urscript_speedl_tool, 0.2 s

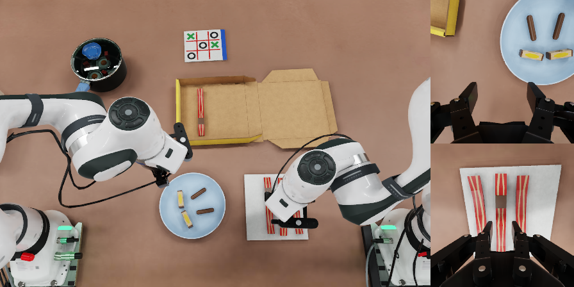R 186 970 191, 0 100 0, -100 0 2, 34. L -161 879 267, 0 100 0, 31 0 -95, 65. Camera 1032, -1 93 36, 100 1 0

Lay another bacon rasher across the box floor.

speedl(in_tool([0.001, -0.002, 0.006, 0.00, 0.00, 0.00]), a=5) # right
rq_move(155) # right
speedl(in_tool([0.000, 0.000, 0.000, 0.00, 0.00, 0.00]), a=5) # left
rq_move(66) # left
